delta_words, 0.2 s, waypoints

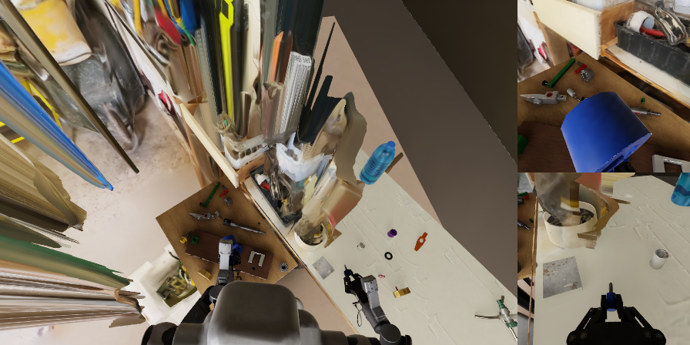R 353 1190 199, -25 50 83, 96 0 29, 13. L -99 1204 292, 5 64 77, 100 0 -7, 19. Camera 1202, 1 88 47, 100 -1 0

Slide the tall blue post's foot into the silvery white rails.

R right 0 close 13 L right 0 tipaway 0 close 19
